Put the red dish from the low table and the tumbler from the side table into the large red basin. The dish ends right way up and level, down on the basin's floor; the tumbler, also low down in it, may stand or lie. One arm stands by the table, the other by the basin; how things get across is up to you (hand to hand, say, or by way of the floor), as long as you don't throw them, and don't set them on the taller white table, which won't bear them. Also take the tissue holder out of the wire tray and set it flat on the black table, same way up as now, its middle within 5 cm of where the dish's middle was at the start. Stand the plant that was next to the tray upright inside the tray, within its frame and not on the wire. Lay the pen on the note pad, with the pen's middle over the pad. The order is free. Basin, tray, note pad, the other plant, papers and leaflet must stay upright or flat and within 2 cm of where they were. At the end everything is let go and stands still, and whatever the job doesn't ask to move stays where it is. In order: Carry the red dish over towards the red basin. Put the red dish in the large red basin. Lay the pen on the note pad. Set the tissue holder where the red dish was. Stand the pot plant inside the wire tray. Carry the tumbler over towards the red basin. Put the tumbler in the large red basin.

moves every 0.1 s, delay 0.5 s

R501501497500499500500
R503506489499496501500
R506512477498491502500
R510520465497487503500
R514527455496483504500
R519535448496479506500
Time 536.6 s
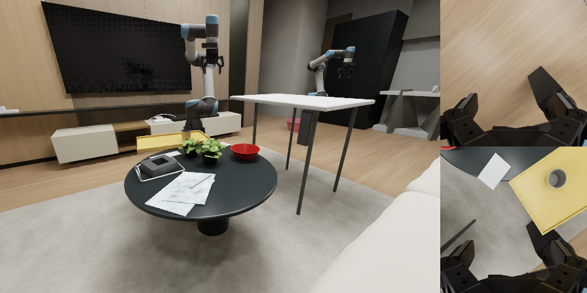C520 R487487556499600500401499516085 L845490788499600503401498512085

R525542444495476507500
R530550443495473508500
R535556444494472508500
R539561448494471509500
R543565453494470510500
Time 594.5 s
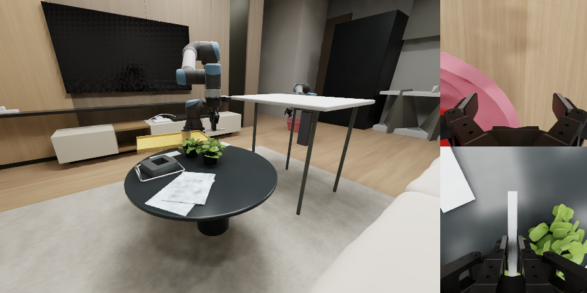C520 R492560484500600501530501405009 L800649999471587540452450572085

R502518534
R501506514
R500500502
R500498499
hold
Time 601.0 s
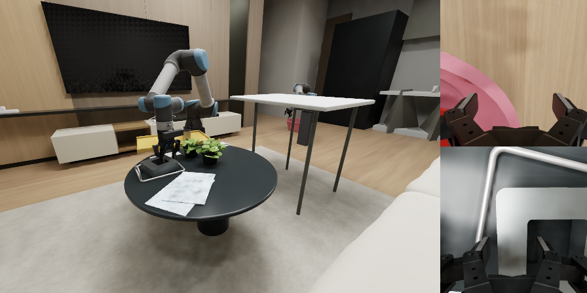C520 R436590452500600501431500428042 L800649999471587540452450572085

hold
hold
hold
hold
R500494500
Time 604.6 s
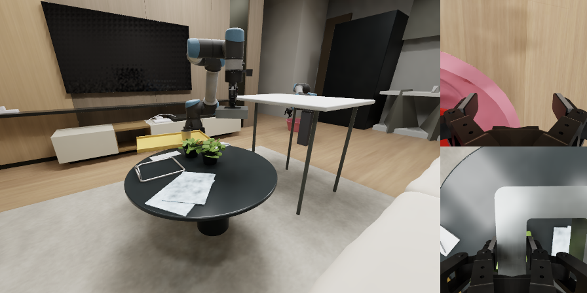C520 R514527457500600500486500401030 L800649999471587540452450572085

R518557513500487500490
R525580524500481500490
R528596537500478500490
R527602550501476500490
R522598558501476500490
R516586560501478500490
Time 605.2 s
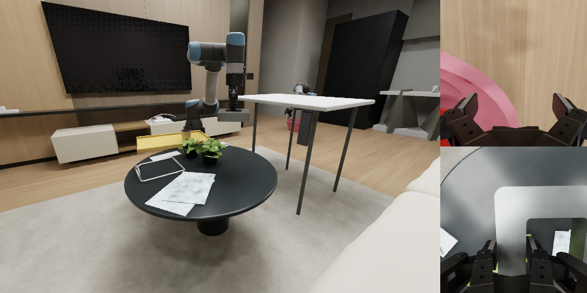C520 R515530457500600500489500401030 L800649999471587540452450572085

R510567553500482500490
R505544537501488501490
R502521518501494501490
R500509506
R500505502
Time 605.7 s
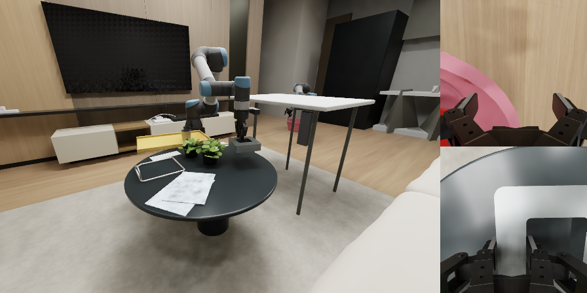C520 R527574477500600500526500404030 L800649999471587540452450572085

R500504502
R500504502
R500504502
R500503501
R500502501
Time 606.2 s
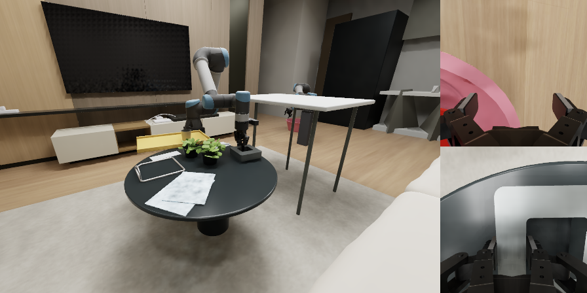C520 R529587489500600500540500408030 L800649999471587540452450572085

hold
hold
hold
hold
R500500500500500500523
R500499500500500500523
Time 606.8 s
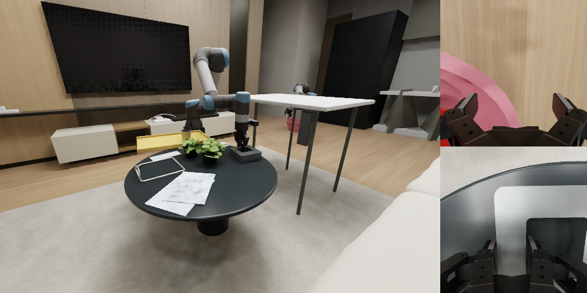C520 R529588489500600500540500408030 L800649999471587540452450572085

R500493500500500500523
R500487500500500500515
R500482499
R500482499
R500485499499500500532
R500488499499501500532
R500492499499501499530
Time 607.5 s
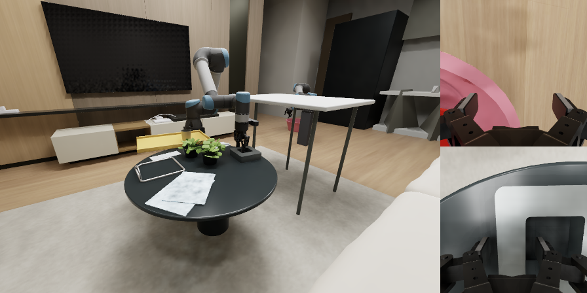C520 R529588489500600501540501408051 L800649999471587540452450572085

R500494499500500499517
R500496499
R500496498
R500497499
R500497499
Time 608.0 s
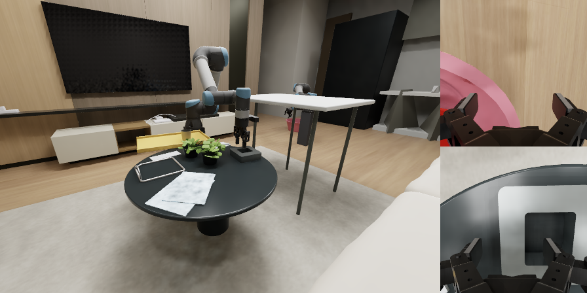C520 R529583489499600501539501408074 L800649999471587540452450572085

R500498499
hold
hold
hold
hold
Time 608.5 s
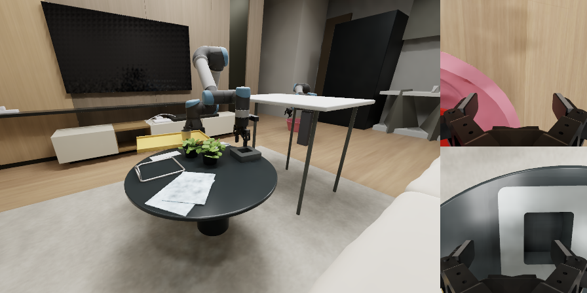C520 R529582489500600501540501408085 L800649999471587540452450572085

R495496499500503498500
R483486495500509494500
R465473491500519487500
R449459488500527480500
R438449489500533474500
R432440491499535470500
R430435494497536469500
R432434498496535470500
R437438502495532472500
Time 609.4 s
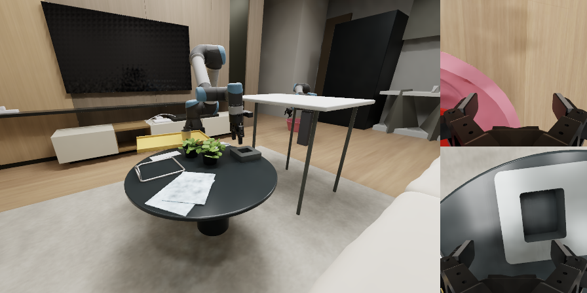C520 R521575487511599500525497403085 L800649999471587540452450572085

R447446505495527476500
R459458506495520481500
R475474505497512489500
R489490503498505495500
R498499501
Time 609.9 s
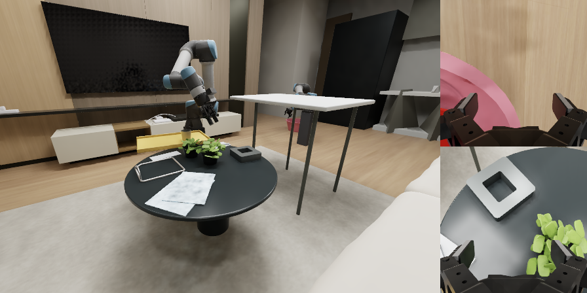C520 R490547484550584479468496405085 L800649999471587540452450572085

hold
hold
hold
R490515499
R464550497500502498500
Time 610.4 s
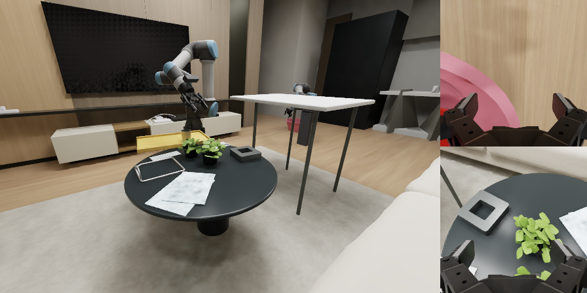C520 R476532485560570462446500416085 L800649999471587540452450572085

R436590500499504497500
R423611511497505495500
R433601522496505495500
R456569521497504496500
R481532512
R496508503
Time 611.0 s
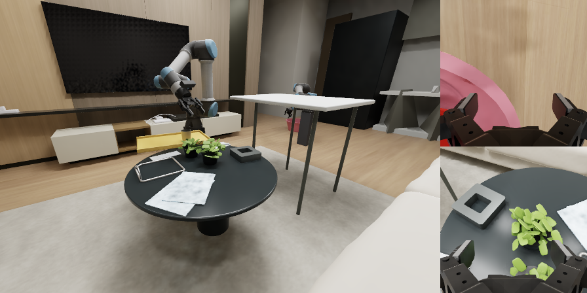C520 R468543485560569460445500417085 L800649999471587540452450572085

hold
hold
hold
R503505496
R511516487
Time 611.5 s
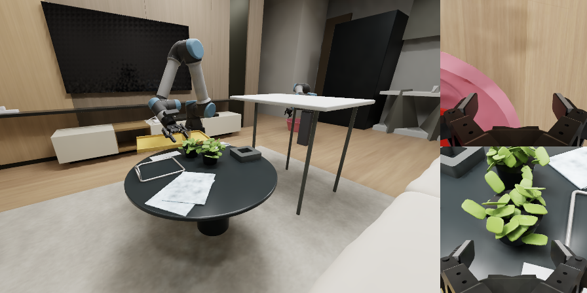C520 R446576491561564454440500420085 L800649999471587540452450572085

R521529478
R530538474
R532538477
R525529485
R513514493
R503504498
hold
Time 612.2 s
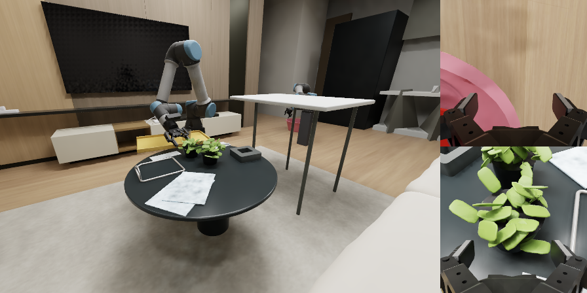C520 R451582486561564454440500420085 L800649999471587540452450572085

hold
hold
R500501499500500500460
R500501500500500500460
R500501500500500500460
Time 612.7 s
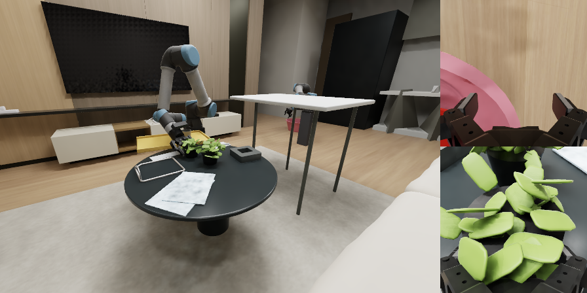C520 R459591481562564454440500420085 L800649999471587540452450572085

R500501500500500500460
R500501500500500500460
R500501500500500500460
hold
hold
hold
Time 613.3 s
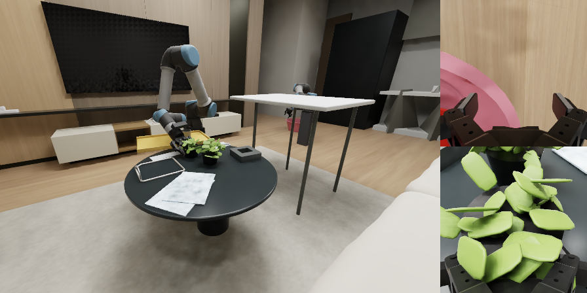C520 R459591481562564454440500420075 L800649999471587540452450572085

hold
R500495501
R500489501
R500483500
R500483500
R500488500
R500494500
R500498500
R500498500
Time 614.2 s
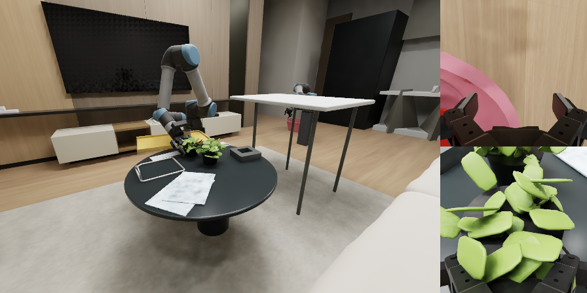C520 R459589481562564454440500420075 L800649999471587540452450572085

R500498500
hold
hold
hold
hold
R484495481501504501490
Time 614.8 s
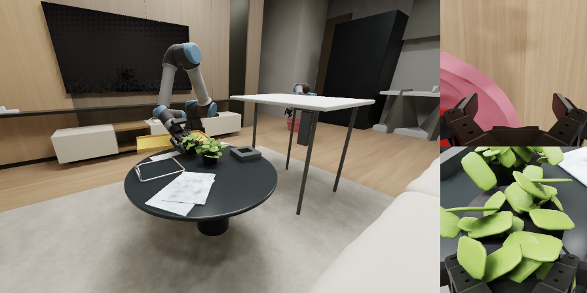C520 R459586481562564454440500420075 L800649999471587540452450572085

R452484448501513501490
R439479435501517501490
R460487459501512500490
R488497488501504500490
R499502500
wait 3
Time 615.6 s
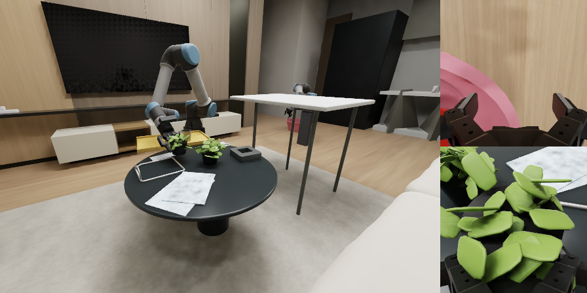C520 R444580465554565446429500429075 L800649999471587540452450572085

R490507486500503500490
R469521456500511500490
R452534432499517500490
R456534438499517499490
R478520468499509499490
R495507492
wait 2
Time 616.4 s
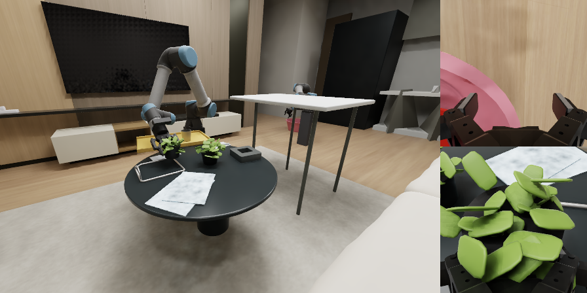C520 R439582458550565443425500434075 L800649999471587540452450572085

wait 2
R501500500500499500514
R501499501500499500510
R498496505500500500510
R495491508500500500506
R493488510
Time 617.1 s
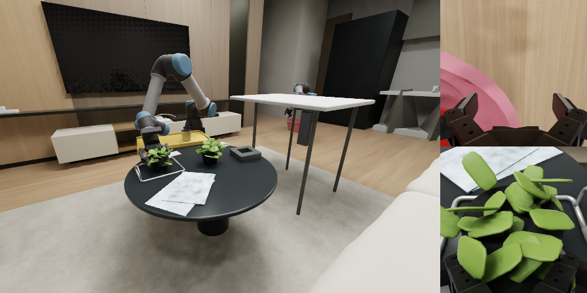C520 R427590443542564436416500446075 L800649999471587540452450572085

R492487510
R492487510
R492487510
R492487510
R492487511
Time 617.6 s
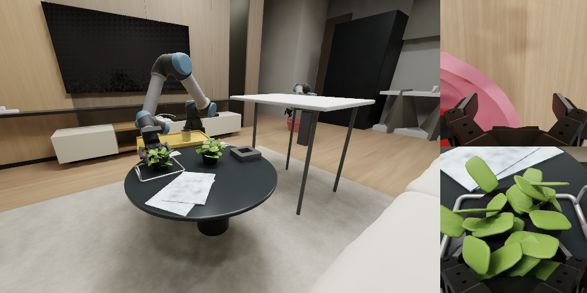C520 R427589445542565436416501445085 L800649999471587540452450572085

R494490508
R497494504
R498497500
R499497500
R499497500
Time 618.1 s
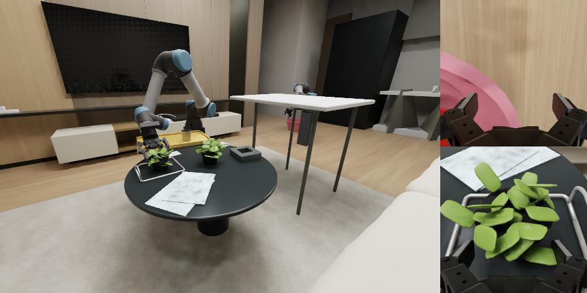C520 R424584449542565436417500445085 L800649999471587540452450572085

R499498500
hold
hold
R499499501500500501500
R499500504500497504500
R498500508501494508500
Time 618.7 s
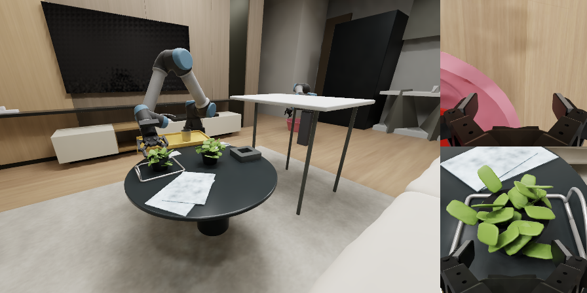C520 R423582451542564436417500445085 L800649999471587540452450572085

R498501513502490511500
R497500518503487514500
R499500523504484515500
R499499526504482515500
R501499527504481514500
R502499527503481513500
R502499525503483511500
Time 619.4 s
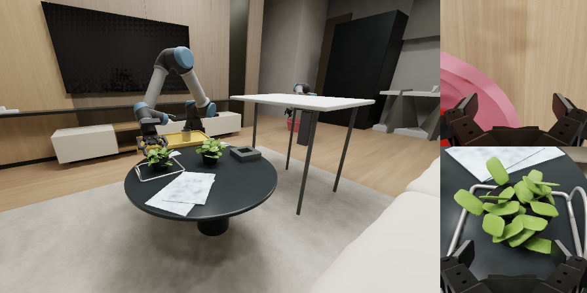C520 R422582454541570441422493438085 L800649999471587540452450572085

R502499521503487508500
R502500513502492505500
R502501506501496502500
R502501502
hold
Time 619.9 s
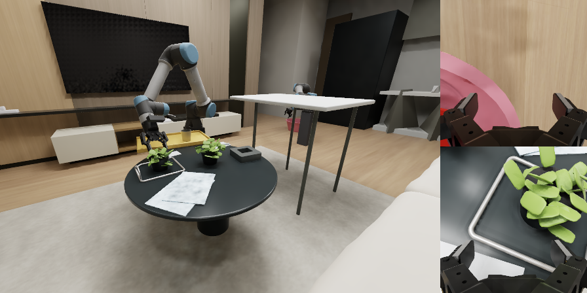C520 R422582465538581456445482418085 L800649999471587540452450572085

hold
hold
hold
R501500503500499501500
R503498509501496502500
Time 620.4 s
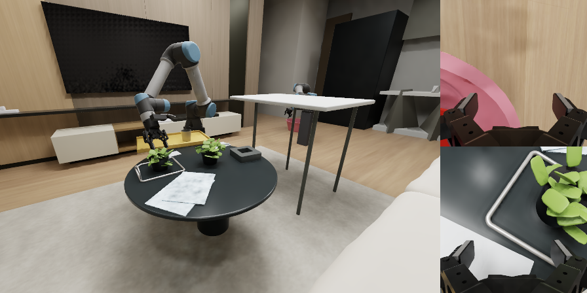C520 R422581470538584462455481413085 L800649999471587540452450572085

R506495519502491505500
R510491530503486507500
R513489541504482509500
R515487550505478510500
R516486557506475510500
R518485563506472509500
R519485567507471507500
R520486568507470506500
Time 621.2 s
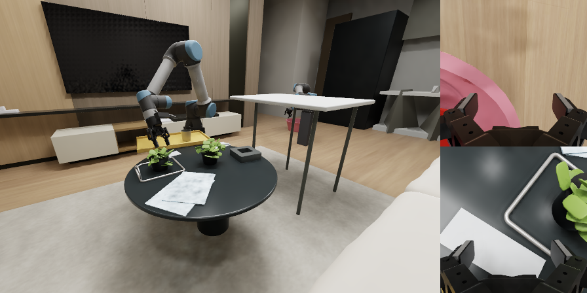C520 R424579478536588469468481407085 L800649999471587540452450572085

R518487567507470505500
R517488564507471504500
R515489558506474502500
R513491549505479501500
R509494538504484500500
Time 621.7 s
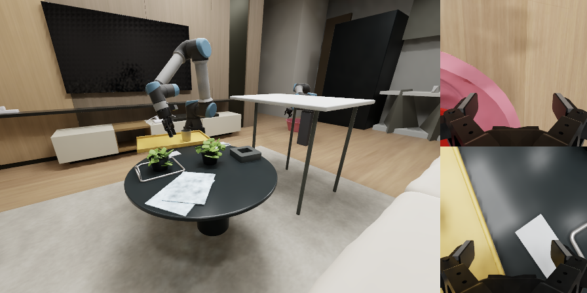C520 R432573505532594492511488401085 L800649999471587540452450572085

R506497523503490500500
R503499510502495500500
R501500502
hold
hold
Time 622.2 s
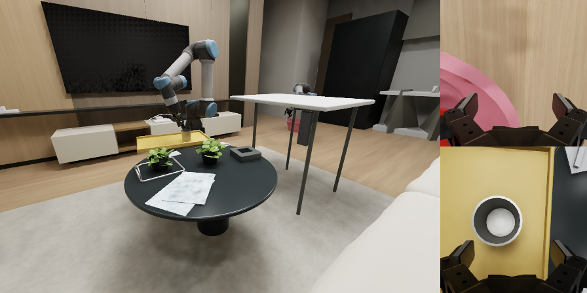C520 R439568532527595514549498413085 L800649999471587540452450572085

hold
R502511501
R506533504
R511551508
R511546509
R507525506
R502507502
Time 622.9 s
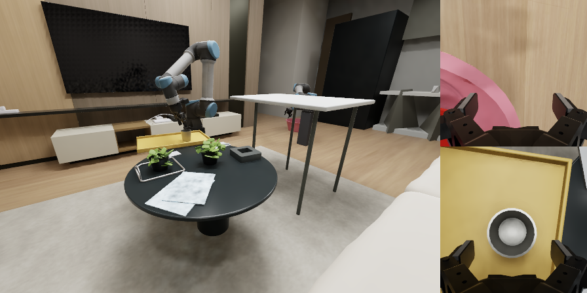C520 R440567536526595517555500417085 L800649999471587540452450572085

hold
hold
hold
R501501500500501499460
R501501500500501499460
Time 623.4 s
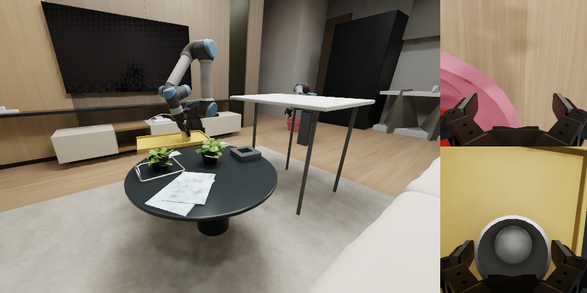C520 R443582539525595517555501417085 L800649999471587540452450572085

R500501500500500500460
R500500500500500500460
R500500500500500500460
R500500500500500500460
R500500500500500500460
hold
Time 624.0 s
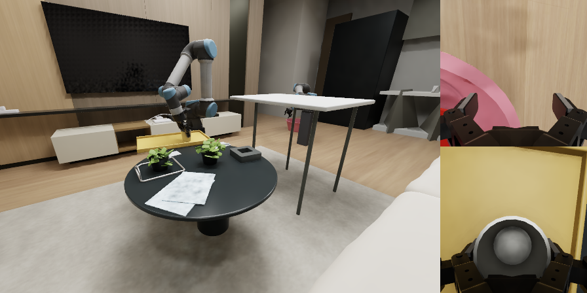C520 R444583539526595517555500416066 L800649999471587540452450572085

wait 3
R500494500
R500488500
R499483500
R499483500
R499488499
R499494499
